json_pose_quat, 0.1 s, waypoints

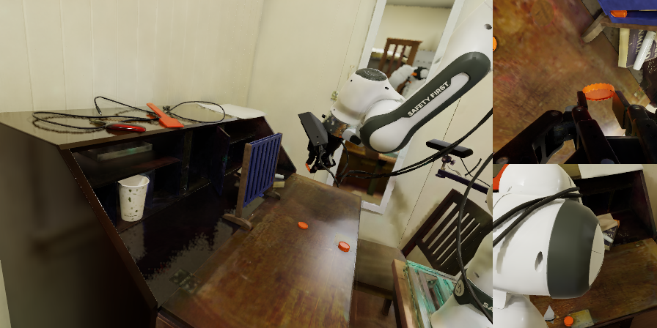R 432 -272 175, 27 -40 -87, 61 -63 48, 30. Camera 344 588 430, 33 -89 -33, -90 -39 16
{"arm": {"position": [0.432, -0.272, 0.175], "rotation": [0.246, 0.900, 0.356, 0.054], "gripper": 0.030}}

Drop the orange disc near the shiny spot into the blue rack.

{"arm": {"position": [0.445, -0.267, 0.211], "rotation": [0.211, 0.930, 0.276, 0.121], "gripper": 0.000}}
